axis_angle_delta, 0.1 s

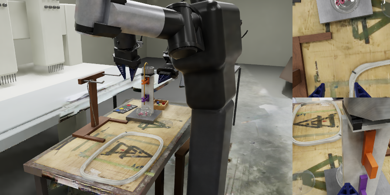R 272 -159 171, 1 95 -31, 100 -1 1, 0. L 273 114 247, 13 -36 -92, -99 -4 -12, 33. Camera -344 993 497, 49 -82 -30, -86 -52 0

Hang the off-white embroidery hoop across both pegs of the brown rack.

right position: 0.0 0.0 0.0; rotation: -0.10 0.08 0.99 0.1
left position: -0.2 1.1 -0.9; rotation: -0.61 -0.79 -0.03 2.2; gripper: 3.4
